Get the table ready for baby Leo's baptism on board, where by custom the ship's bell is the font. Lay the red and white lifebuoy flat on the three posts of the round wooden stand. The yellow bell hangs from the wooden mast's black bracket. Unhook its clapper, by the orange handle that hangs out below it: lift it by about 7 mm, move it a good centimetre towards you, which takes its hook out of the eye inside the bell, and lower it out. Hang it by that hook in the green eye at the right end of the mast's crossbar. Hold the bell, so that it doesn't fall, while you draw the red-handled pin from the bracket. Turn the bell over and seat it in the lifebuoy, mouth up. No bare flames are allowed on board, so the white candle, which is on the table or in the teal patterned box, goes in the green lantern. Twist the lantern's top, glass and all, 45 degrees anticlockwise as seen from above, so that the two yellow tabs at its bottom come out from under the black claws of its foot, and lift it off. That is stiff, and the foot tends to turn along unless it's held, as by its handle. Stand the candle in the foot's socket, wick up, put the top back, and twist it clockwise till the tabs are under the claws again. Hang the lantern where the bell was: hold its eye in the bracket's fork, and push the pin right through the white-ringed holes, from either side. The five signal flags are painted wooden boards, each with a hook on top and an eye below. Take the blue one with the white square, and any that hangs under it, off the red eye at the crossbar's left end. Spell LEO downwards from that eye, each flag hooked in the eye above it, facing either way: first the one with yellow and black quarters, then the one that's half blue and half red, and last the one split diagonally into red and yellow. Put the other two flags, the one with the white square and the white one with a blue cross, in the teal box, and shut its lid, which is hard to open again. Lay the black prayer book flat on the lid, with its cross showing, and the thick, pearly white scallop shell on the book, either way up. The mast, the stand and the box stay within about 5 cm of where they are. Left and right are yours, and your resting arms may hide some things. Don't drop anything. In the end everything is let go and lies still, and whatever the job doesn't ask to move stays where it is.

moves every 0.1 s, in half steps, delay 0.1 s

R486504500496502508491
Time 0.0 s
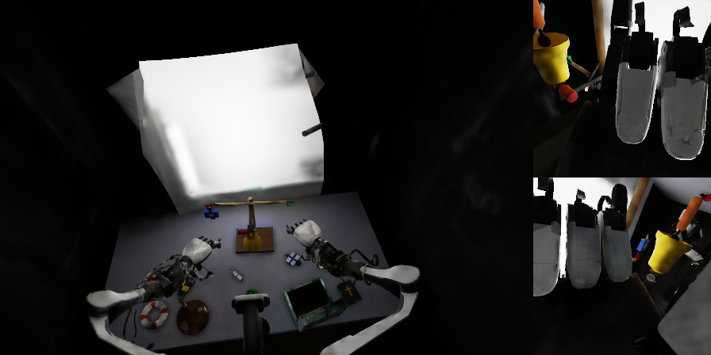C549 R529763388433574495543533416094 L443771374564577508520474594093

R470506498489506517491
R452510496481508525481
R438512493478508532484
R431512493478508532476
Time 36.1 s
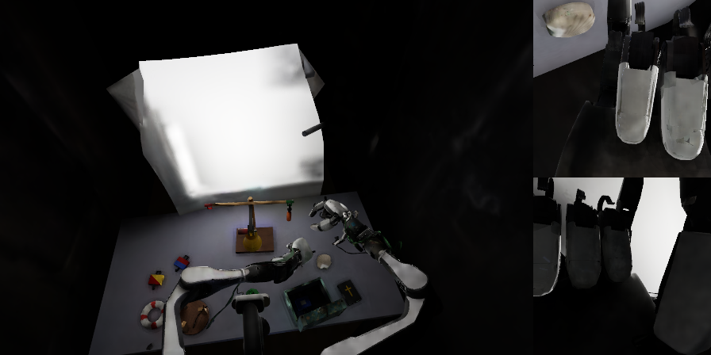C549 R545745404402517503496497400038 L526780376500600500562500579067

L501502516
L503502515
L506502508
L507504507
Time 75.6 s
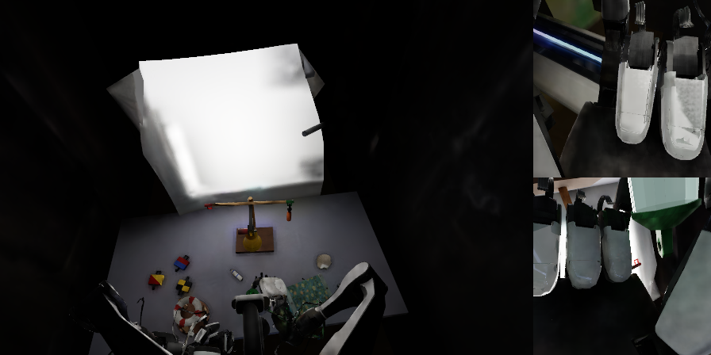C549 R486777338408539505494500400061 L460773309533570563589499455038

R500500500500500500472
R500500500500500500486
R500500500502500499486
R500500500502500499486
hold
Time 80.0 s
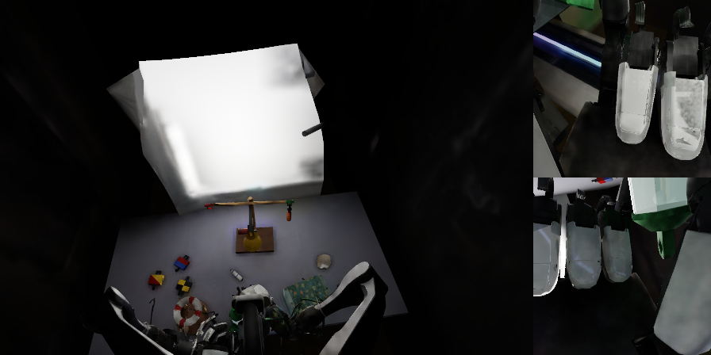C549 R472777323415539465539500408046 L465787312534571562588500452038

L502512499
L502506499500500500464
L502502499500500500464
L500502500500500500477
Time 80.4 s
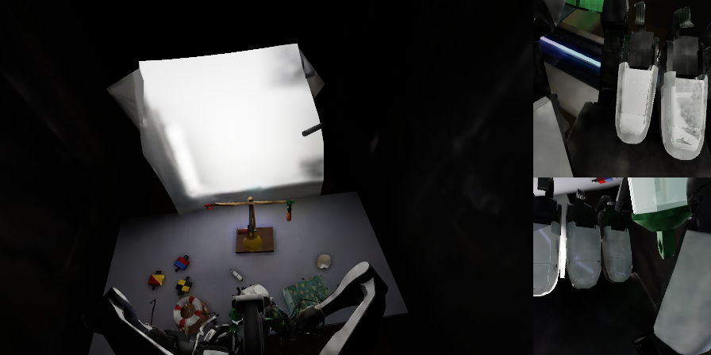C549 R472777323415539465539500408046 L465789311535570562588499452026

L500502500500500500487
L500502500500500500487
L500502500500500500487
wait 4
R499498503500492500490
R499496506500484500490
R499498506500472500490
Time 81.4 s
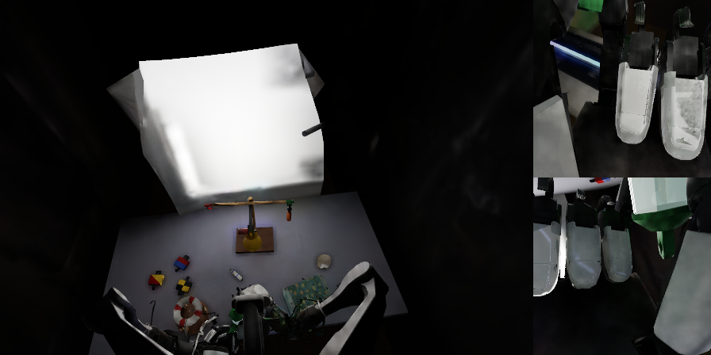C549 R472777323416539462541500409046 L465789311535570562587499451018

R500500507502464499490
R502500506502460499490
R503500508502462499490
R501502509502462499490
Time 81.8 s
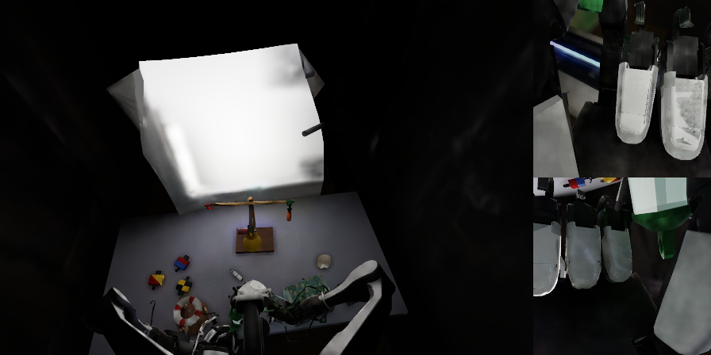C549 R472777324427538443561500421046 L465789311535570562587499452018

R502504511503462498490
R501504509505464497490
R498504508505466497490
R497504507503470498490
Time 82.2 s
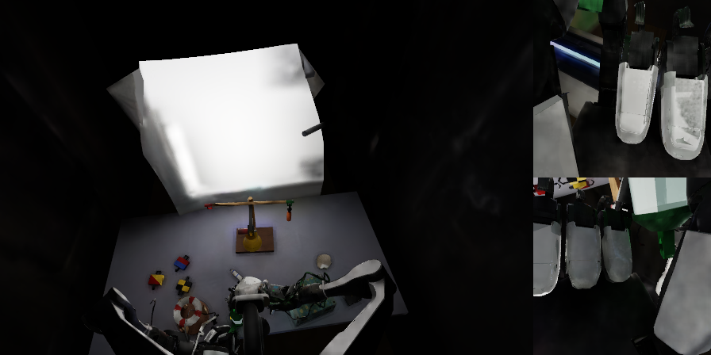C549 R472777324443537427579500439046 L465789311535570562587499451018

R497504509504474499490
R496502508506474498490
R496502508506472498490
R496502508506476501490
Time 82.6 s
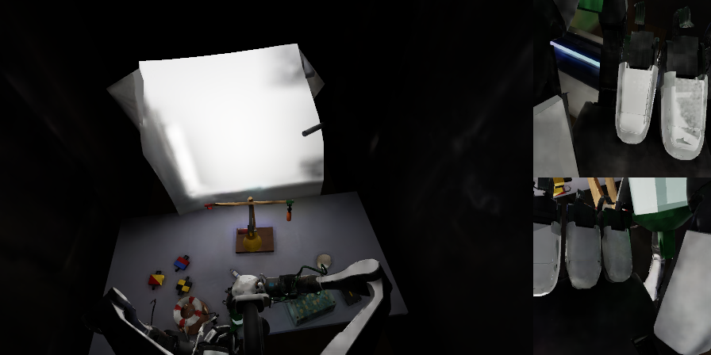C549 R472777324458537417589499455046 L466789311535570562587499451018

R494502509506480501490
R493494504503490501490
R494488502
R496484501
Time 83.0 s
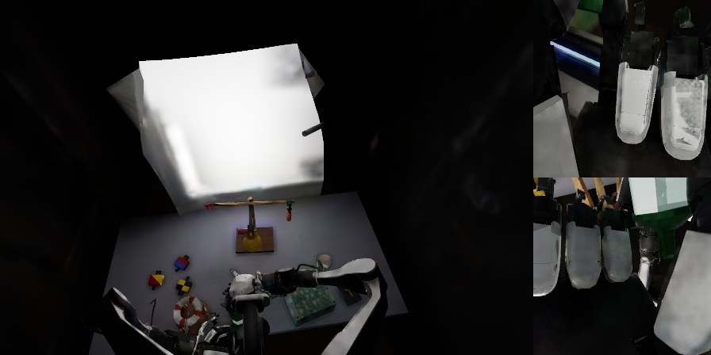C549 R472777324468539413594499465046 L466789311535570562587499451018

R497480502
R496476501
R496476501
R496476501
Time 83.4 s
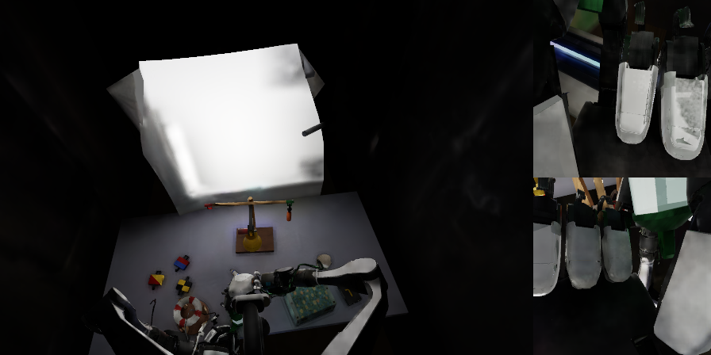C549 R472776324468540414594498465046 L466789311535570562587499451018

R497480499
R497482502
R497482502
R497480502
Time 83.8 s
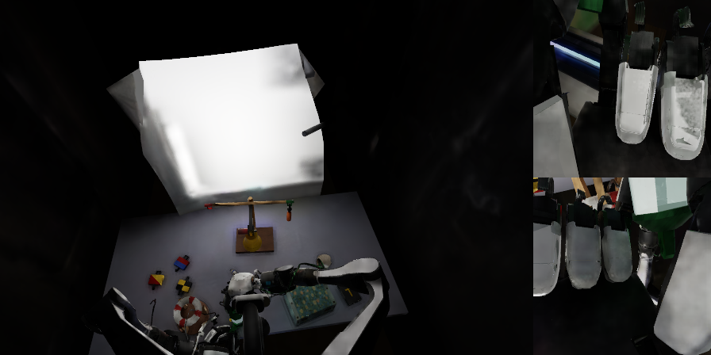C549 R471773324468539414594499465046 L466789311535570562587499451018

R498480501
R498486501
R498492501
R498494501
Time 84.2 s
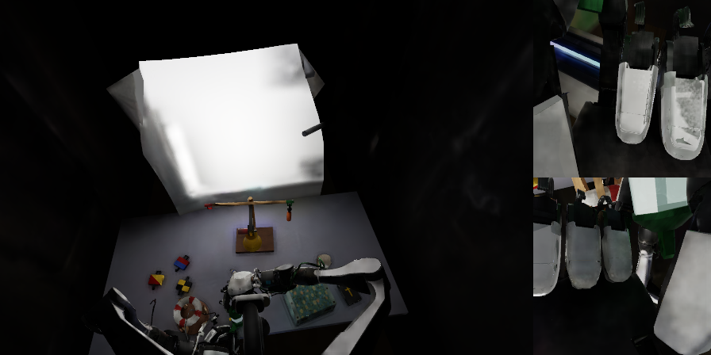C549 R471771324468539414594499465046 L466789311535570562587499451018

R497494502
R497494502
R498496501
hold
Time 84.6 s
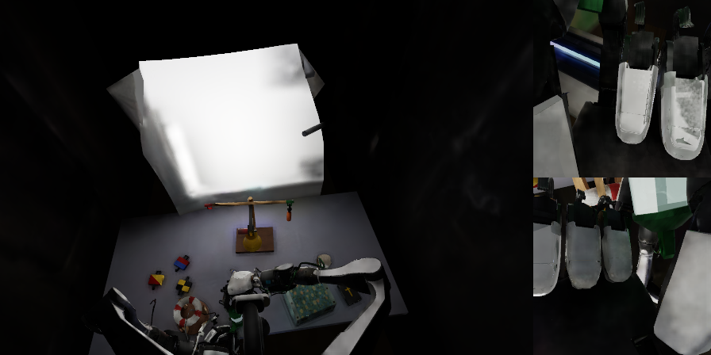C549 R471770324468539414594499465046 L466789311535570562587499451018

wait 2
R512484492501500504490 L500500500500500500526
R526468485502500506490 L500500500500500500526
R547450466502500506490 L502472499500500500520
R562442456503502508490 L503444501500500500512
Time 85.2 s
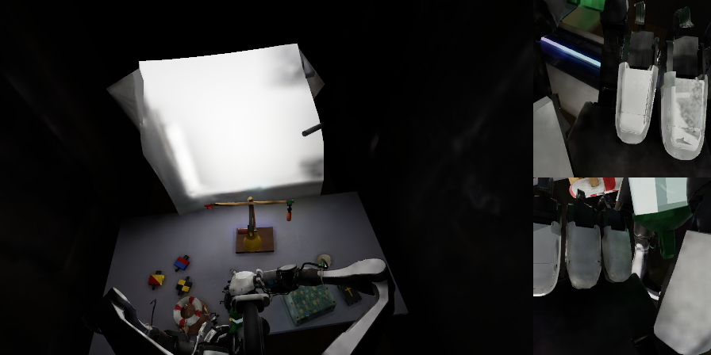C549 R474766322467539414594503466046 L465789311535570562587500451027

R561448447 L503444508499498498509
R557460445 L503458515499496498507
R546474453 L504474517499496498506
R536478445497500495490 L509476528493490497500
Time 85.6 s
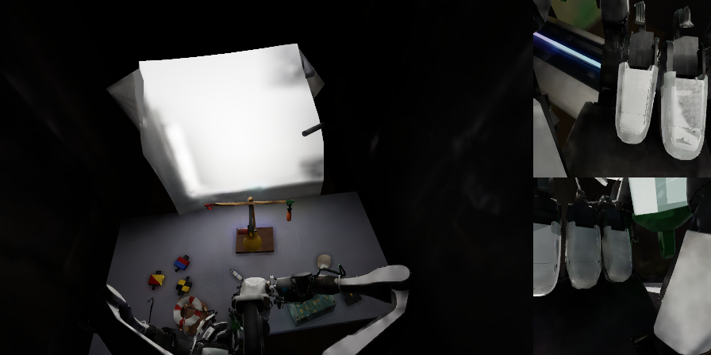C549 R483757312465539415594507465046 L465782312533572561589499453032

R532482436497500492490 L514474539488484496500
R526486437498500494490 L515472541491486497500
R521488441497500492490 L516472549488482496500
R517490443496500491490 L515474559481478496500
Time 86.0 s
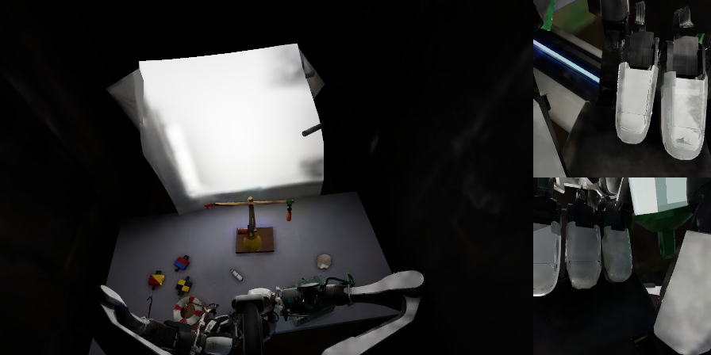C549 R488753302467539414594504465046 L467779318527578556593495463033

R510494465498500494490 L512474569481474496500
R506496484 L507478572485474496500
R502500496 L505486566482474495500
R503504501 L505490562480476492500
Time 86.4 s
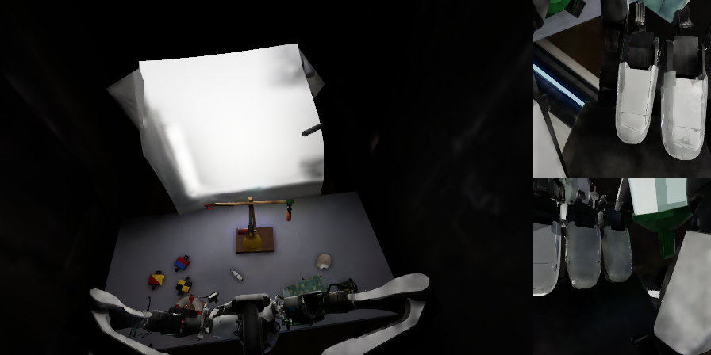C549 R489752295468539413594501466046 L468777329518587546598488483033

R503504501 L501492559480476492500
L500496558479476494500
L501498555479476494496
L502498557481476493500
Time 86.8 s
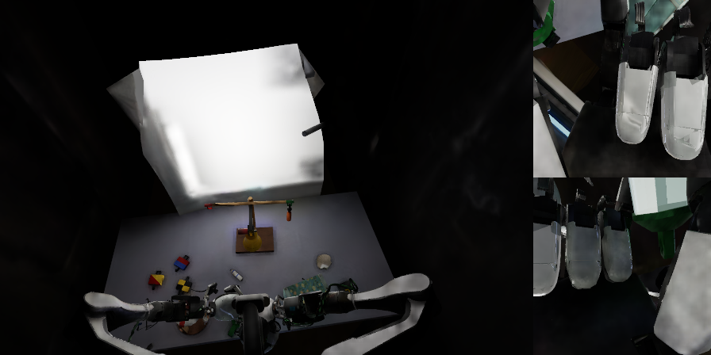C549 R489752295468539414594500466046 L467777339514594532599484504033

L499498553479476494500
L498500552479476494500
L500500550481476493500
L499500549479476494500
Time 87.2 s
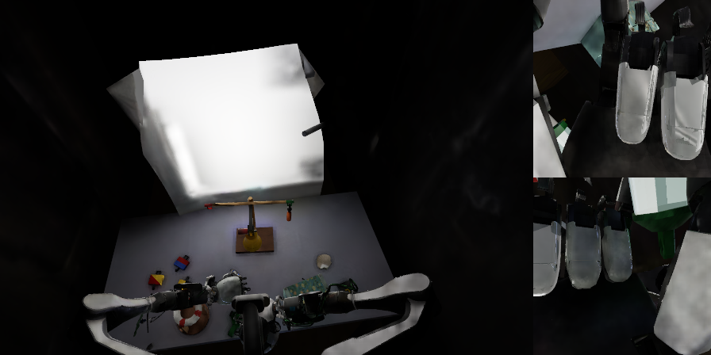C549 R489752295468539413594500466046 L465778348512598517595484525033

L501500548479476494500
L501500548482476495500
L502502542481476496500
L502502539481476496500
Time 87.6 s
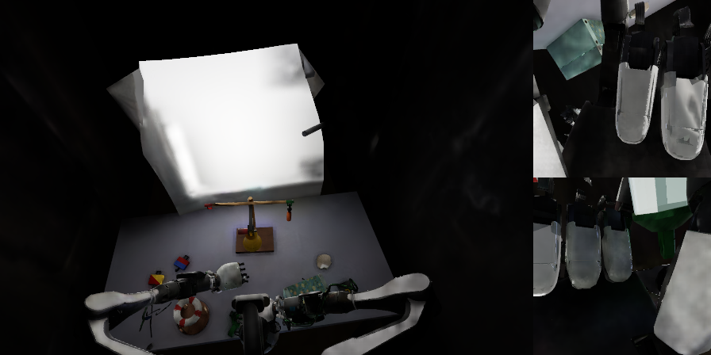C549 R489752295468539413594500466046 L463780356513599502588487546033

L503502541483474497500
L503502537485476496500
L507500524491486497500
L508502519492488498500
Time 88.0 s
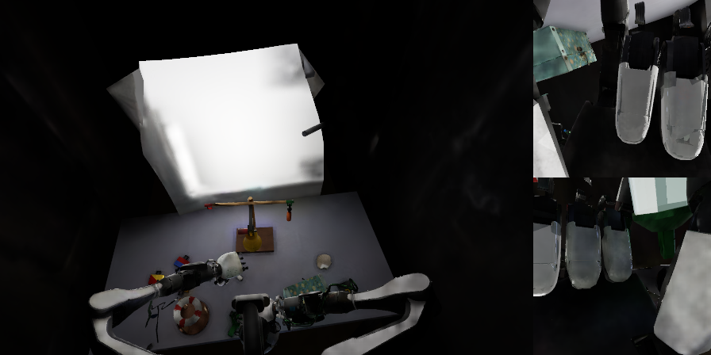C549 R489752295468539413594500466046 L462781363516598491578493563033

L508502516492488498500
L508502519492488498500
L508502516493490497500
L508502516494490499500
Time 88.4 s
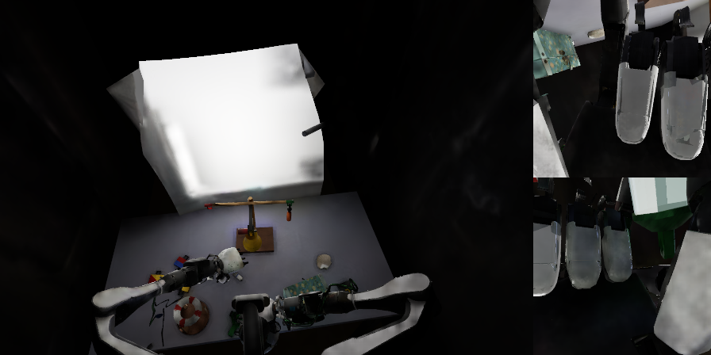C549 R489752295468539413594500466046 L463782365518597486571497571033

L509504513493488497500
L509502513496492498500
L509500506
L508498502
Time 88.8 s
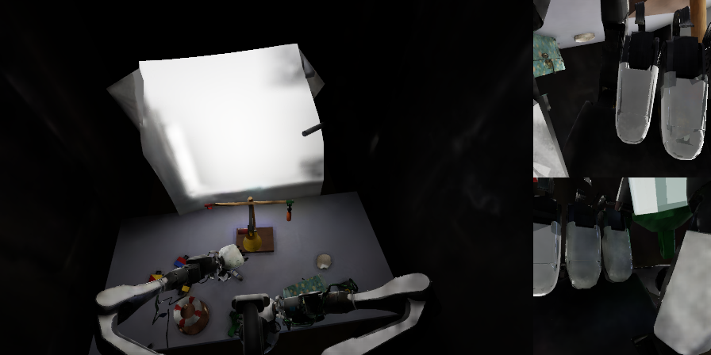C549 R489752295468539413594500466046 L463783368520596483565500576033

L507496500
L507496500
L507498500
L504498499
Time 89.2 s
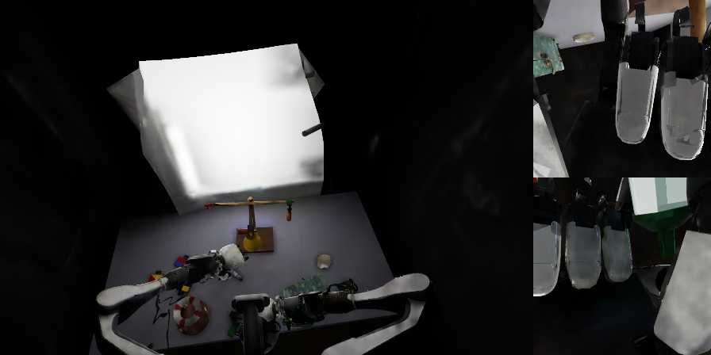C549 R489752295468539413594500466046 L463783368520596483565500576033

hold
hold
hold
L504502495500498500500
L506504491498494501500
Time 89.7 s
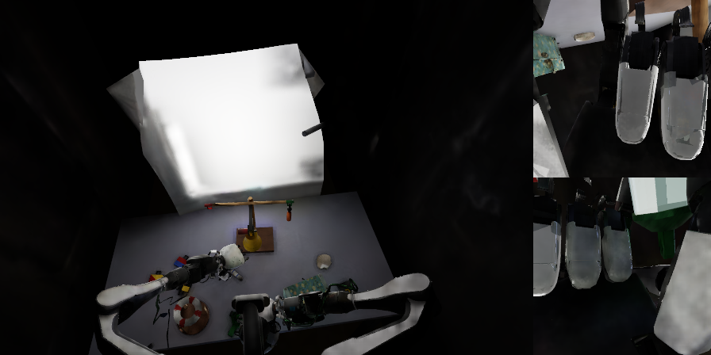C549 R489752295468539413594500466046 L463783368520597484565499576033

L507504488497494499500
L508506490497494499500
L508508490496492498500
L504514492496494498500
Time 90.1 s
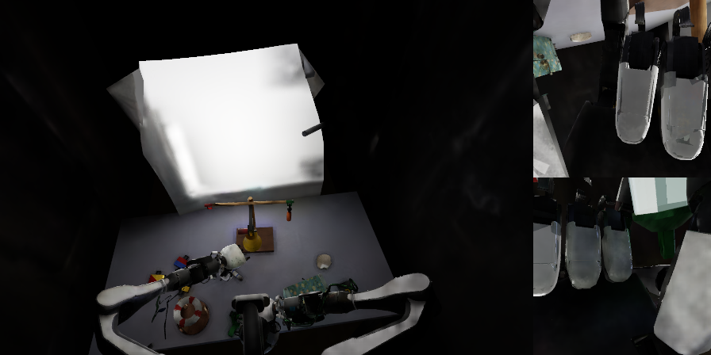C549 R489752295468539413594500466046 L464782368520597486563498578033

L503518493
L501514497
L501514497
L499516498
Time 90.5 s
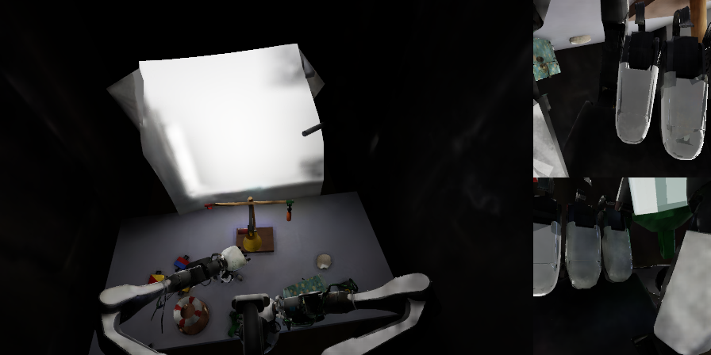C549 R489752295468539413594500466046 L465785367521596484561499579033

L501516497
L501514497
L502512499
L499512498
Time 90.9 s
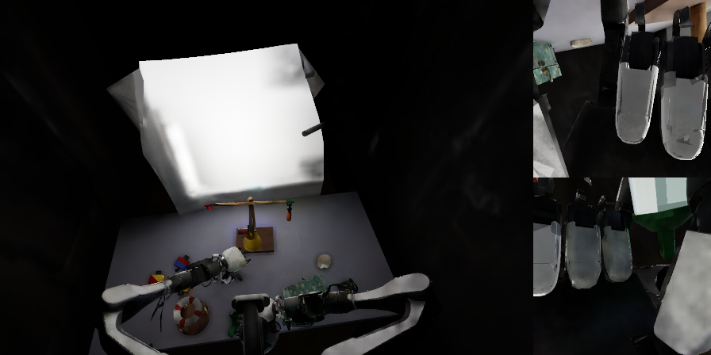C549 R489752295468539413594500466046 L465787367521596484561499579033

L499510498
L499510498
L500510500
L500510500
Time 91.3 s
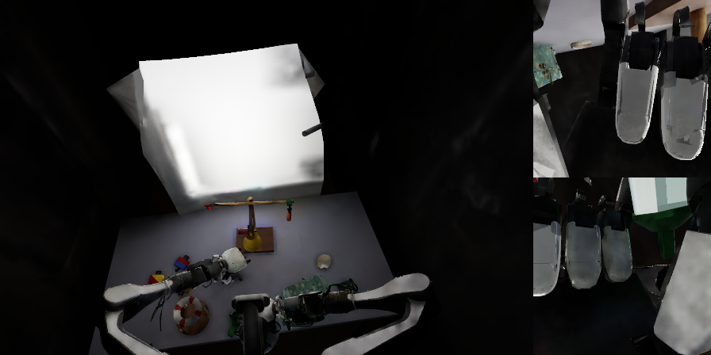C549 R489752295468539413594500466046 L465789367521596484561499579033

L499510498
L500500500
L500500500500500500500
hold
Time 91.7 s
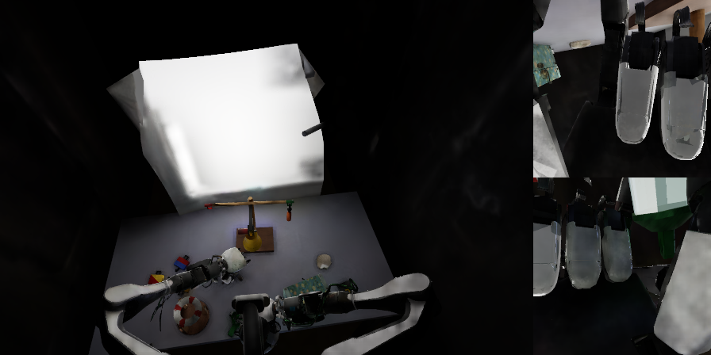C549 R489752295468539413594500466046 L465789367522596484561499579033

hold
L500504500
L499506498
L499506498500500500469
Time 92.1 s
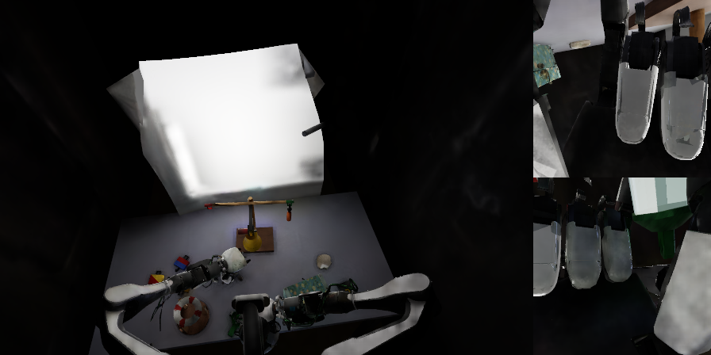C549 R489752295468539413594500466046 L465789367523596485561499580033

L499504498500500500469
L502502499500500500481
L500502500500500500491
L502502499500500500491
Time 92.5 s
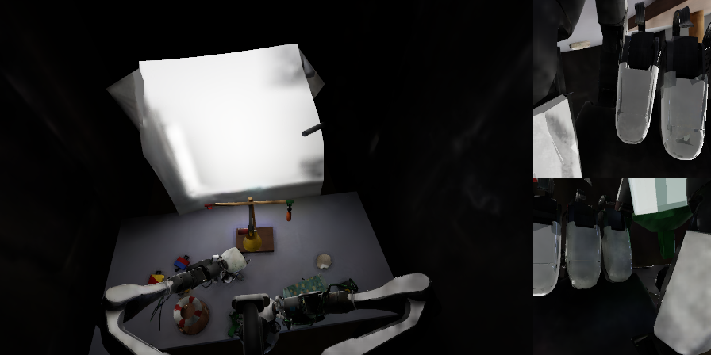C549 R489752295468539413594500466046 L465789367522596485561499579014

L500500500500500500491
L502486499
L500472500
L497466502
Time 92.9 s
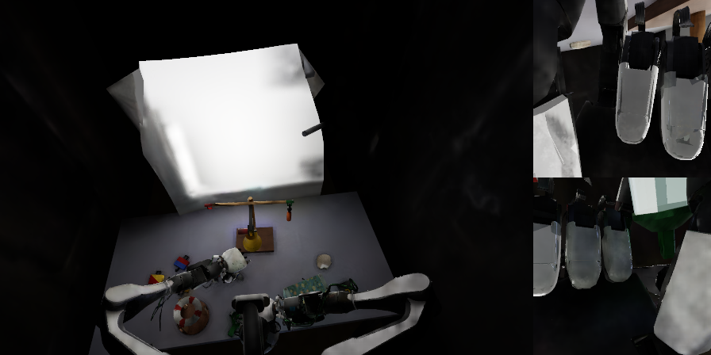C549 R489752295468539413594500466046 L465789367523596484561499579014

L496462505
L494474506
L493488504
L495496503
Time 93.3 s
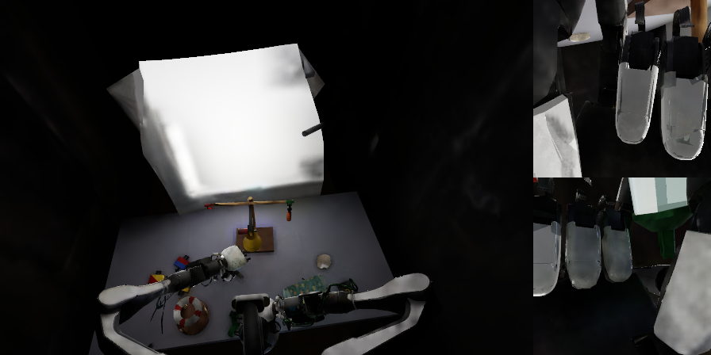C549 R489752295468539413594500466046 L465784367523596484561499579014

L497498502
hold
L497498502
hold
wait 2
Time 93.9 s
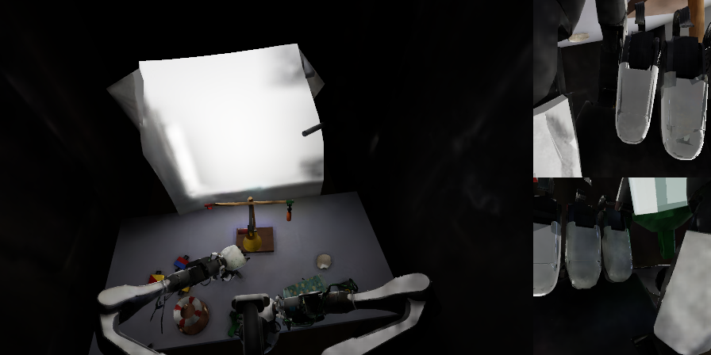C549 R489752295468539413594500466046 L465784367522596484561499579014

hold
L499498496506508501491
L497496492511514502491
L497492488521520503491
L496492483524524503491
L499490477523522502491
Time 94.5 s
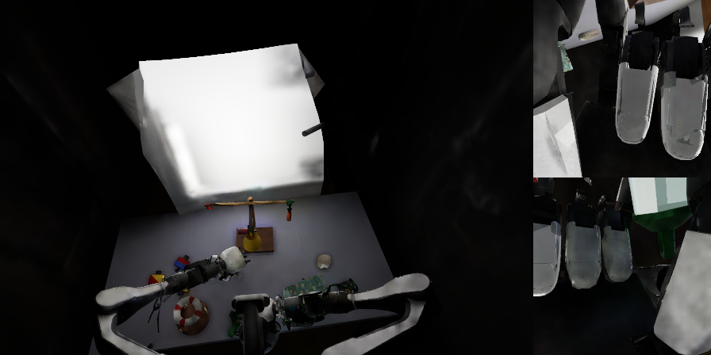C549 R489752295468539413594500466046 L465782367519598493569492572014

L498488479527524504491
L502488477524522503491
L502488477525524505491
L503488476525524505491
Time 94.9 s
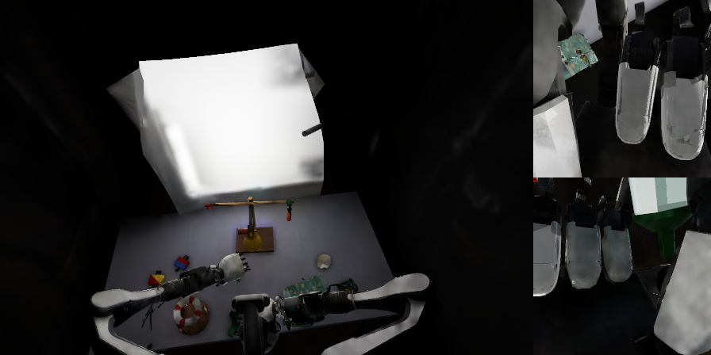C549 R489752295468539413594500466046 L465779364515598509581482556014

L505488475527524504491
L507490474528522506491
L507490471526522507491
L509492467525522505491
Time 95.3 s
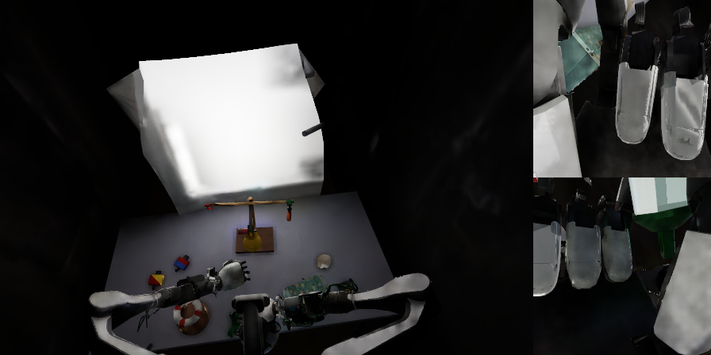C549 R489752295468539413594500466046 L466777360513595527590477538014

L508490468527522504491
L506492465527520504491
L507492464528520506491
L508494461526520507491
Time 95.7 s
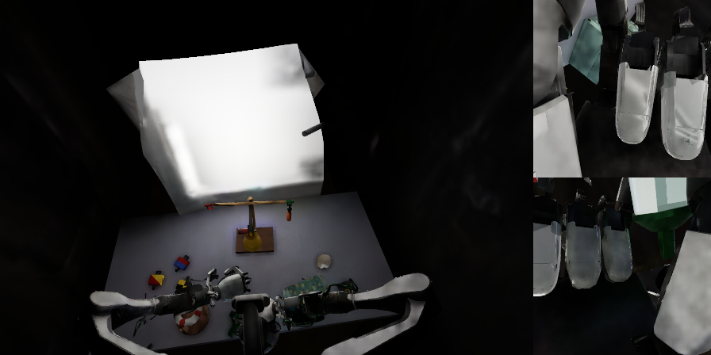C549 R489752295468539413594500466046 L467774356514589543595475521013

L508494461525520505491
L507494460527520504491
L508494458528520503491
L509496456527520504491
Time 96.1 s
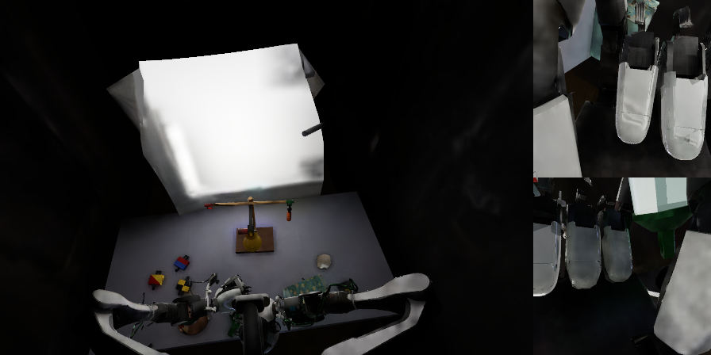C549 R489752295468539413594500466046 L469772349517579559597477502013

L509498456527518504491
L508500454528518503491
L505502453527518501491
L506504451527518501491
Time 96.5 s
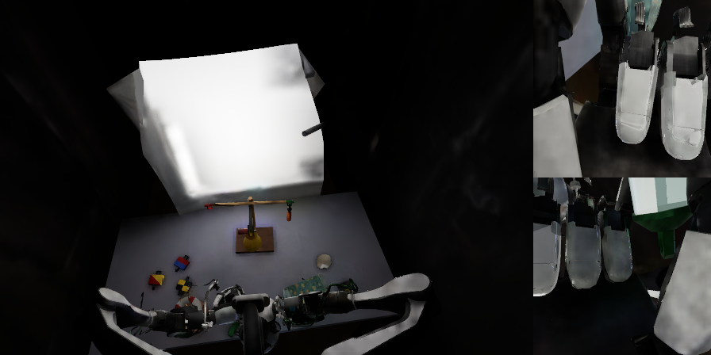C549 R489752295468539413594500466046 L470770341524563574597484483013

L504504452527518501491
L504506449527518501491
L504506452526518499491
L504508466515510497491
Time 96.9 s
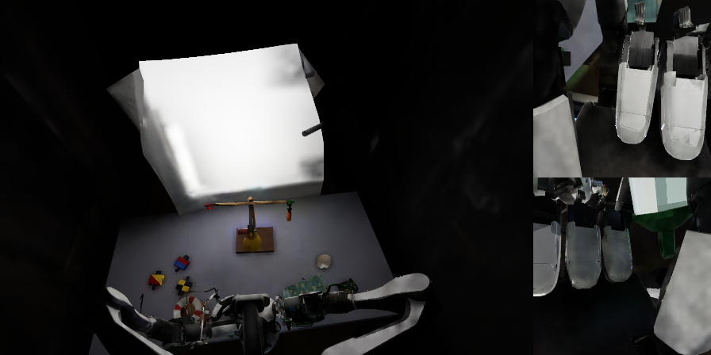C549 R489752295468539413594500466046 L471769333533546583594491467013

L501508473513508498491
L501506473514508500492
L501506473512508499492
L501506476509508499492
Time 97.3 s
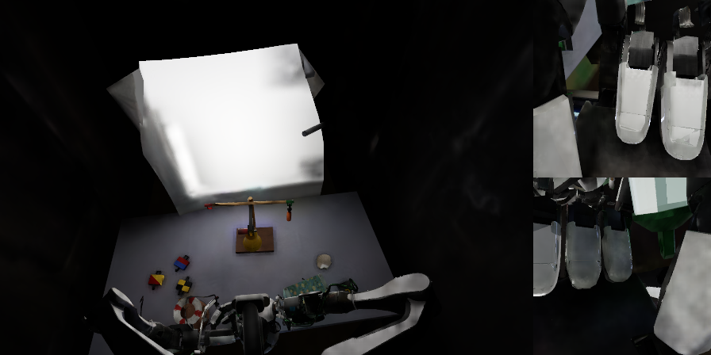C549 R489752295468539413594500466046 L471770327539536585592495460013

L501504483506506498492
L500504486507504500492
L500502486509504499492
L501504483509504499492
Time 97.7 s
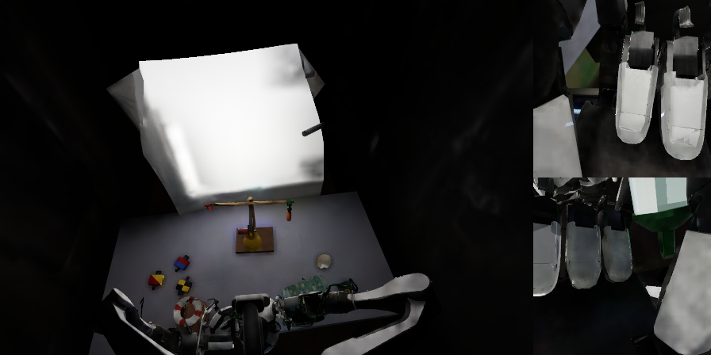C549 R489752295468539413594500466046 L471770324542530585590498456013

L501504483509504499492
L501504487
L501504494
hold
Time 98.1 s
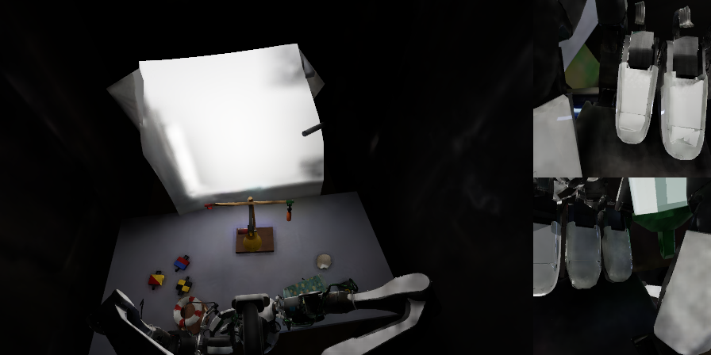C549 R489752295468539413594500466046 L471770322544526586589500454013

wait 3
L499504498499500498492
L499508498498500497492
L498512497498500494492
L498516497497500492492
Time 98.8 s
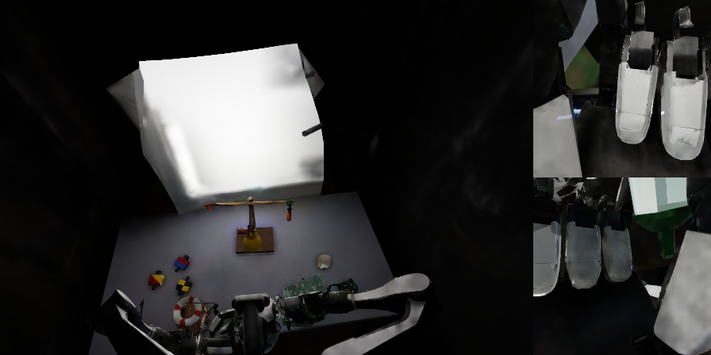C549 R489752295468539413594500466046 L471771322544526586589499454013

L499514496
L501514497
L502514499
L500514500
